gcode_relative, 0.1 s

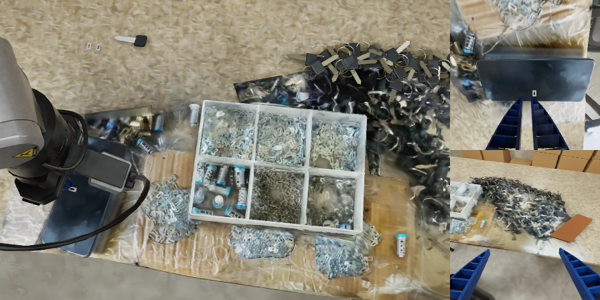R 242 -412 188, 75 31 -59, 40 -91 3, 102. L 260 297 44, -2 -7 -100, -100 -9 2, 12. Camera 146 59 875, 27 5 -96, 34 -94 5

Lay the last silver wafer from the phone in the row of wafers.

T2 G91 G1 X-1.7 Y-0.9 Z0.3 A0.0 B0.0 C0.0 S11.2
